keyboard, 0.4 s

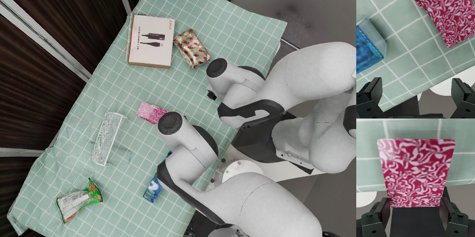R 247 1086 185, 41 88 -24, 55 -3 83, 53. L 47 1027 13, 21 95 -23, 88 -8 47, 74. Camera 1126, 0 99 14, 100 0 0

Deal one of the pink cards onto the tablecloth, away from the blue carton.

R> d26 f5 w27 q1 x23 L> d21 f13 w22 k5 q15 l1
